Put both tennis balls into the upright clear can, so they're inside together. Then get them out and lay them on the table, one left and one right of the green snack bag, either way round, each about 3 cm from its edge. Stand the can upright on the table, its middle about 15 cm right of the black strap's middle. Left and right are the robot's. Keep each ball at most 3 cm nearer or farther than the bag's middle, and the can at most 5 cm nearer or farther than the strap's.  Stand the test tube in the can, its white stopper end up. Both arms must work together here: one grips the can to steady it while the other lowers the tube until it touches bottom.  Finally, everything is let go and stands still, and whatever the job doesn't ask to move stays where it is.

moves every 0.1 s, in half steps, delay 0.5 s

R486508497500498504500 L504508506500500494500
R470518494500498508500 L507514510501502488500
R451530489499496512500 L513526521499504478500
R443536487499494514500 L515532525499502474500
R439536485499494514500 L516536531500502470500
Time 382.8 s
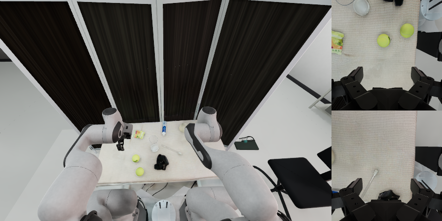C545 R559696370501600503506503400085e563613249 L431697366500600502504502400085e438612246

R441536487499496514500 L518536531502504470500
R439536487497496514500 L520536531500504468500
R439536487497494516500 L520536531500504470500
R439536489497494516500 L518536533500504468500
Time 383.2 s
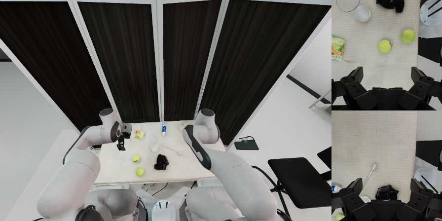C545 R552700368495600502508503400085e565613249 L433700368511599502503502400085e436611250

R441536489499494516500 L518536533500504468500
R439538489497494514500 L518536533500504468500
R439538489497496514500 L518534533500504470500
R439536489497496516500 L520534533500504468500
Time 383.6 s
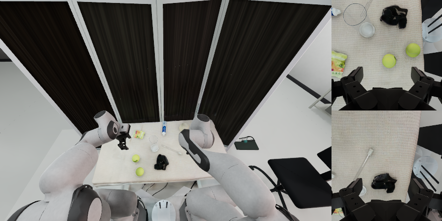C545 R539707365484599500511502401085e568613251 L437708374533595501501501400085e431608261

R439536487499494516500 L518534533500504468500
R439536487497494516500 L516536535500504468500
R439538489497496514500 L518534535498504468500
R440536491497496516500 L518534533498504468500
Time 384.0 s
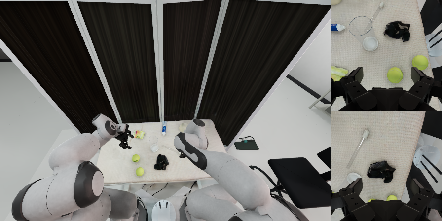C545 R526715362474597498515502401085e570611255 L441716380553585500499501400085e428606277

R439536489497494516500 L516536533498504470500
R439536487497494516500 L516534533500502470500
R439536489497494514500 L516534535500502468500
R439536489495496514500 L516534533498504468500
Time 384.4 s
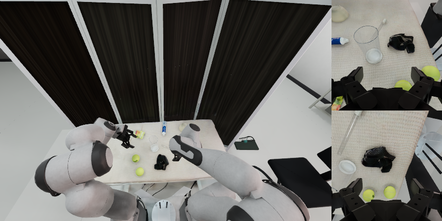C545 R514722359464593495518501402085e571608264 L445723386571570498496501400085e430607296

R438536491495496516500 L516536535498504468500
R438536491497494516500 L516534535498504468500
R438536491497496516500 L514534533498502468500
R436536491495496514500 L516534531498502472500
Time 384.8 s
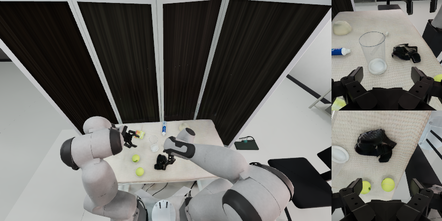C545 R501730356455589491522501403085e569606275 L449731392585553495494500400085e432614318

R438536491497494514500 L522534529497502474500
R442534491497494514500 L527528520499504480500
R452526491497498512500 L523524513499502486500
R462522494497498510500 L517516511498500492500
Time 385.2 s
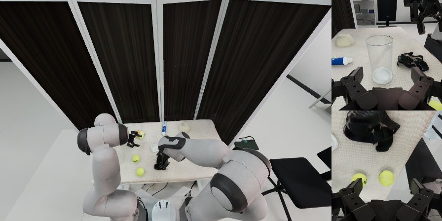C545 R489737353446583486526500403085e562605288 L452738398595531492492500400085e431627336

R478512497 L508506506
R480510497498498504500 L506504504
R480508495498498504500 L506504502
R476512495 L508504500
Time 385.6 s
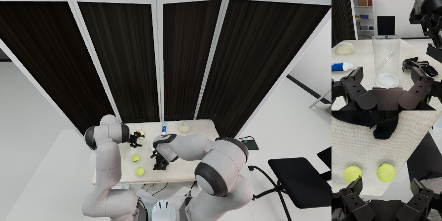C545 R477744350439577482529500404085e551606298 L457745402598515490490499401085e428639347

R484514497500498504500 L508506500
R486508499 L506504500
R486506499498500504500 L506504500
R484508499 L506506500
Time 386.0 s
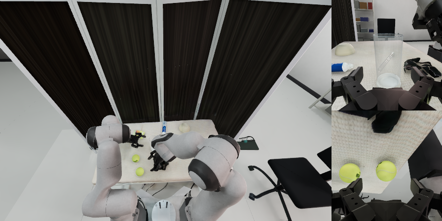C545 R472747349436574480530500405085e547608302 L459747403599513489489499401085e428642349

R484510497500498504500 L508506500
R490508497 L506504502
R496502500
hold
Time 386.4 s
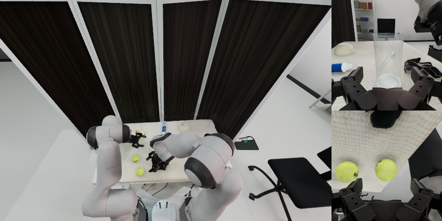C545 R469749349435573479531500405085e544609304 L460748403599512489489499401085e428642349

hold
hold
L512504499
L524506495
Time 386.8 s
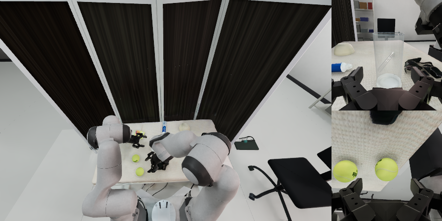C545 R467750348433571478532500405085e542610305 L461748403599512489489499401085e428643349

L547510491
L561510487
L565506488
L561504489
L550502493
L546500493
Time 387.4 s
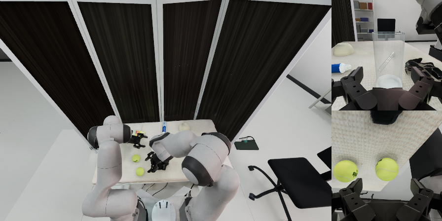C545 R467750348433571478532500405085e542610306 L465749402599512489489499401085e429642349

R490510495 L530498496
R482518493 L516498497
R467536488
R457546486
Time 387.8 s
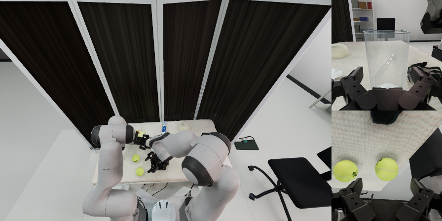C545 R467750348433571478532500405085e541610306 L478751400599512489489499401085e434641349

R451550485 L502498500500500498460
R455548486 L502498500500500498460
R460540490 L500498500500500500460
R466538490 L498500500500500500460
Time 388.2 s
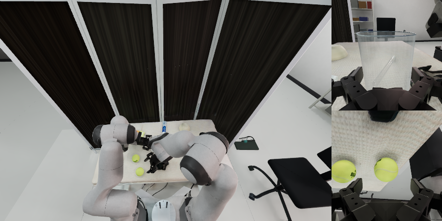C545 R464752347433571478532500405085e539611307 L483751399599512489489499401085e436640348

R476526495 L500500500500500500460
R486516497 L500500500500500500460
R496504500 L500488498
L498474498
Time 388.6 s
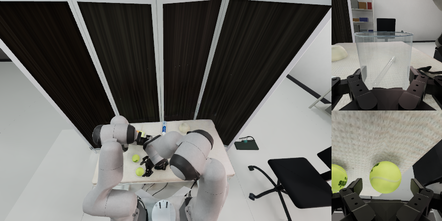C545 R455762344433571477532500405085e529617312 L483751399599512490490499401071e436640348

R500502498500500498460 L486450495500496504490
R500502498500500500460 L474438493502492508490
R500500500500500500460 L459440484501486514490
R500500500500500500460 L453450479499484516490
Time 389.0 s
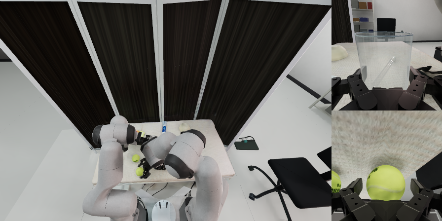C545 R451766343433571478532500405085e524620315 L483751399599512490490499401071e436639347

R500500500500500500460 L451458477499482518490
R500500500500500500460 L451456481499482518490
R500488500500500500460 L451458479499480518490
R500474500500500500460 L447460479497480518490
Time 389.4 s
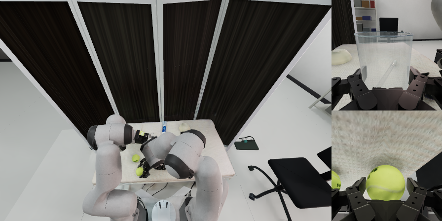C545 R451766342433571478532500405067e524620315 L479741399599516494494500400071e435631340

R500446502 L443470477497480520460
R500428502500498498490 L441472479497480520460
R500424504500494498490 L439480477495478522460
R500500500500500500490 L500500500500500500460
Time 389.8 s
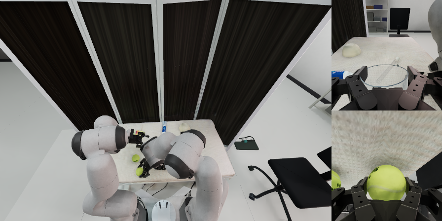C545 R451766343433571478532500405060e525620314 L469731396596528508508500400068e433617324

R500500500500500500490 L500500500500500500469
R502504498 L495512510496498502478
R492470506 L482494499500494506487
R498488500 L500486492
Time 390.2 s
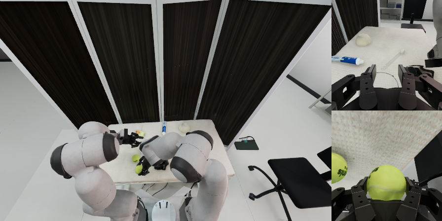C545 R450755344433571478533501405060e530615310 L456725392588542522524500403036e431609307

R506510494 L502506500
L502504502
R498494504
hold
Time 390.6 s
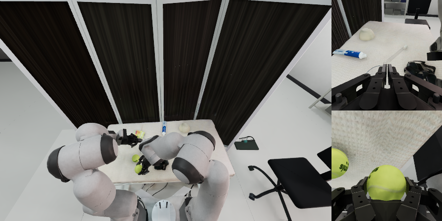C545 R450753344433571478533502406060e532614309 L454725392587544524526500404002e430608304

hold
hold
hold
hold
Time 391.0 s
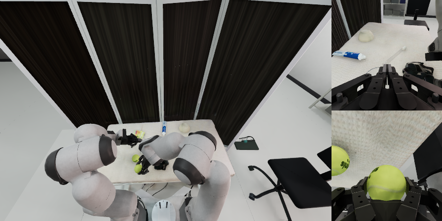C545 R450753344434571478533501406060e532614308 L454725391587544523526500403001e430608302

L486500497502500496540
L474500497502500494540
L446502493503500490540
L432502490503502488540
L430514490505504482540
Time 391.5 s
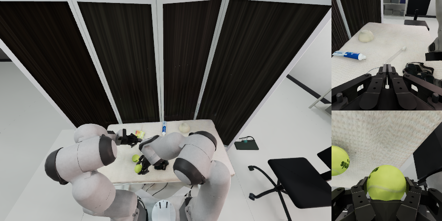C545 R450753344434571477533501406060e533614308 L454725391587544523526500403001e430608302

L438528491505504480540
L462554496505504480540
L482558503505502480537
L496538506503502486528
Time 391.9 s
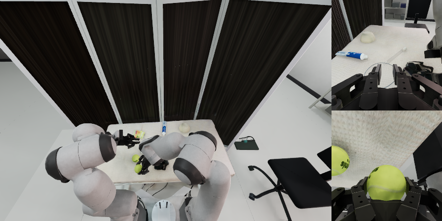C545 R450753344434571477533501406060e533614308 L447725390589539525527500404026e428610306

L500530506503502490520
L500522506504500492511
L502532502505500490500
L502532500502500492500
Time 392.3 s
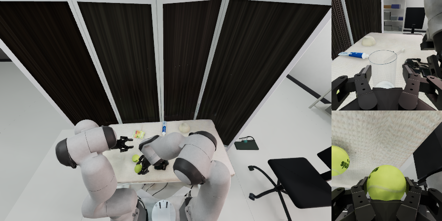C545 R450753344434571477533501406060e533614308 L437732388594526524525500403061e423617321

L500516504
L498508504502500496500
L500510502
L500518502502502494500
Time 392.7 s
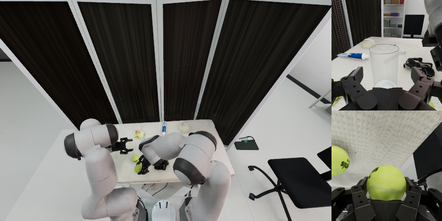C545 R450753344434571477533501406060e533614308 L437739389595518524525500403085e420624331

L500516502
L498512502500500496500
L498510500500500496500
L500504500
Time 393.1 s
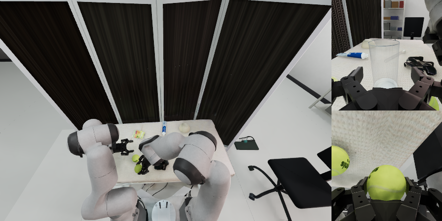C545 R450753344434571477533501406060e533614308 L437743390596515524525500403085e418629336

hold
hold
hold
hold
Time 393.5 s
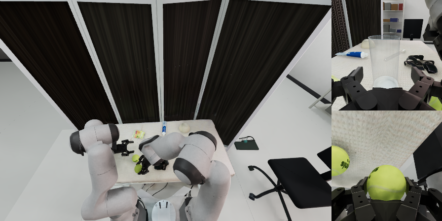C545 R450753344434571477533501406060e533614308 L437746390596512524524500403085e417632339

L516504505
L531510512
L553518519
L563522521500498502500
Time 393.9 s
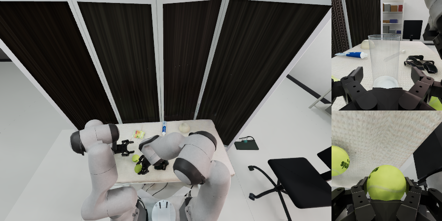C545 R450753344434571477533501406060e533614308 L437747390597511524524500403085e417634340

L563516519
L559510517
L545502514
L536500510
L518500503
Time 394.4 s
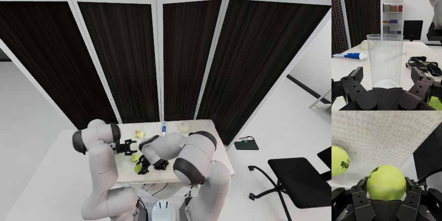C545 R450753344434571477533501406060e533614308 L445749393597511524524500403085e419634341

L504502500
R498486504 L498502500500500502460
R498474508500504500490 L498500500500500502460
R497450516500508498490 L500500500500500502460
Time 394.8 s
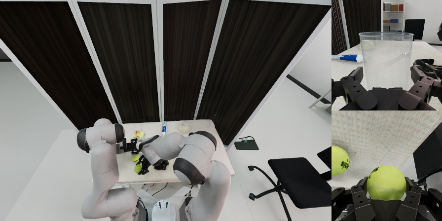C545 R450753344434571477533501406060e533614308 L457750396596511524524500403085e423634342

R501436518502508498490 L500500498500500500460
R499430524500508496490 L500500498500500500460
R498436528500510496490 L500500500500500500460
R496444534500510496490 L498488502
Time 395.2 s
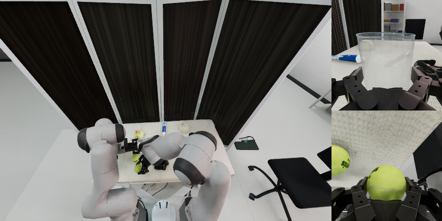C545 R450752344434571478533501406060e534613307 L458750396596511524525500403076e424633342

R494444538500510498490 L498474502
R493448546500510498490 L480462505497504512490
R493452552500510498490 L462460504495508524490
R491464556500510496490 L445474511492512534490
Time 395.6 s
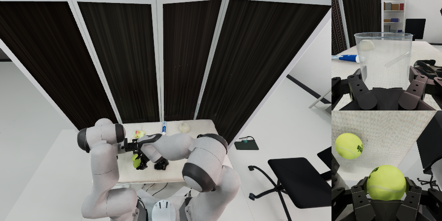C545 R449739349433572482527501404060e540609302 L458750396596512524525500403071e424633341

R491472560500510496490 L441494511492512536490
R488484565500510498490 L441512515492514538490
R488492567498510498490 L441508513492514536490
R486498569498508498490 L439502515494512538490
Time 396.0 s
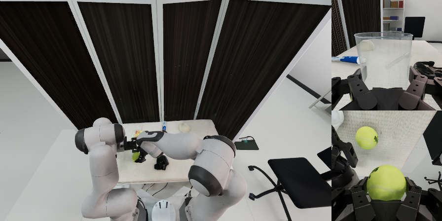C545 R447728358433574488519501402060e545608299 L455746397596517523523501403071e425629337

R484498567500508498490 L437504513496512538490
R484500569500508498490 L439508511496512538490
R486500567500508498490 L439508513496512536490
R486500569500508498490 L439506515498512536490
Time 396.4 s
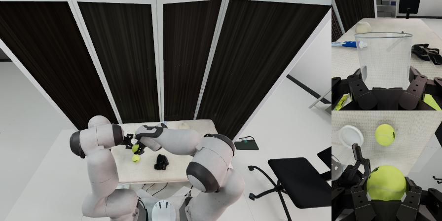C545 R445722372434575493511501401060e543609302 L443744400589543513514501401071e427622330

R486498569498508498490 L441506513500512536490
R482504565498508498490 L468504506499506520490
R479508557500506498490 L494502500
R484508531 L500502496
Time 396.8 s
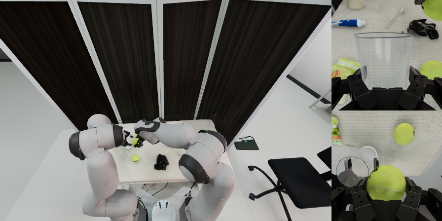C545 R443722386435576497505501400060e538612309 L429746403574567504505501400071e429620328

R479514515500502500490
R478516507
R474522507
R480516507
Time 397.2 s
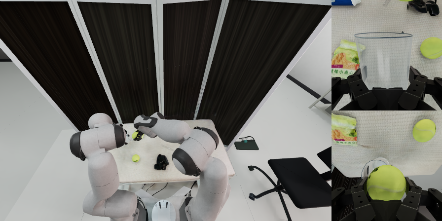C545 R440723400436577501499500400060e534616316 L420746405560580499498500400071e431619327

R484508503
R486506501
R486510499
R486510501
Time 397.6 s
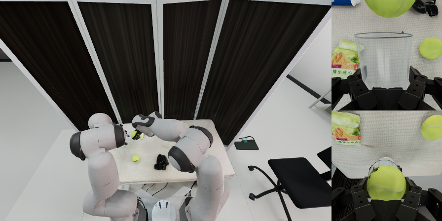C545 R436726404436577501498500400060e530619319 L420747405561580499498500400071e431619327

R488506501
R488506501
R492504500
R494502500
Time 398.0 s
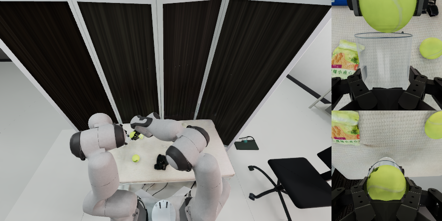C545 R433729404436577501498500400060e528622322 L420747405561579499498500400071e431619327

hold
hold
hold
R498498500500502500519
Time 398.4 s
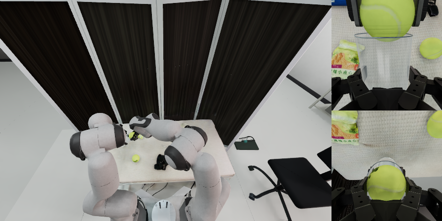C545 R431731405436577501498500400060e526623322 L420747405561579499498500400071e430619327

R500498500500502500519
R500498500500502500519
R502498500500500500512
R512490499
R520482497
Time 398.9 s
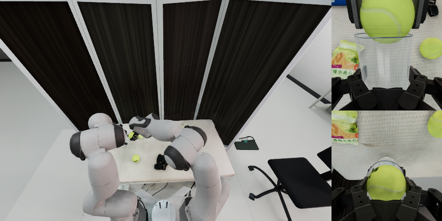C545 R430731405436577501498500400060e526623323 L420747405561579499498500400071e430619327

R541476484500492496500
R554480471500484494500
R550506457498476492500
R535530450500470492500
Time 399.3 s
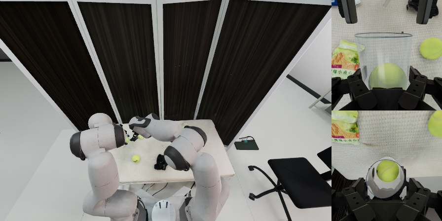C545 R430731405436577502497500400079e526623322 L420747405561579499498500400071e430619327

R521550447501468490506
R517548449503468490506
R519544451503468490500
R518540455502472492500
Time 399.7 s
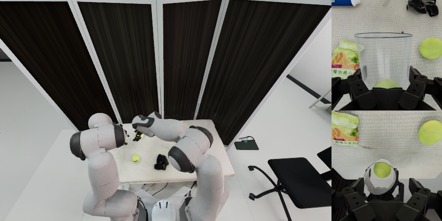C545 R438727401438579497506501400079e530619319 L420747405561579499498500400071e430619327

R512528471500482494500
R509520476502486496500
R509518478502484496500
R509522474502486496500
